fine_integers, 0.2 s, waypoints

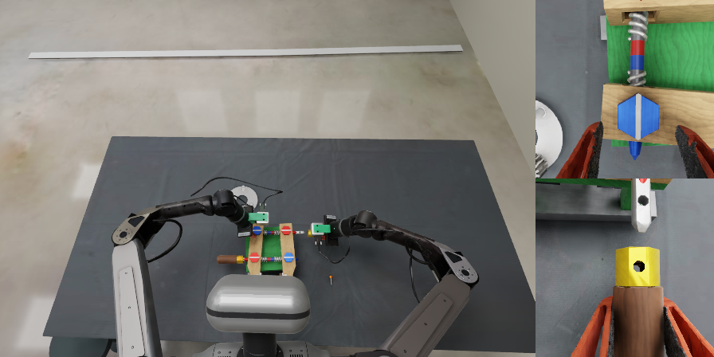R 439 -204 111, 18 51 -84, 98 -1 20, 29. L 445 43 162, 0 -34 -94, -100 2 0, 49. Camera 52 -24 1212, 50 1 -87, -1 -100 -2
43924,-20411,11138,-19482,-20264,-7424,2873,44457,4291,16220,20186,-20526,3539,4911

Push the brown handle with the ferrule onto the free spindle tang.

43845,-20458,11125,-19596,-20185,-7442,16,44427,4021,15416,20166,-20427,3578,5012
